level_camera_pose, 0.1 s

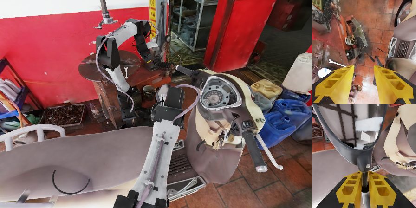R 57 510 405, 6 81 59, 100 -7 -1, 10. L -61 495 925, 22 94 25, 42 14 -89, 42. Camera 718, 0 70 71, 100 0 0
R514627351506581559600493499010 L485624481522594525542514411042

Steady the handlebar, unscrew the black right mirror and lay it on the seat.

R507640349519589541596475511000 L471634487512598518576503436042
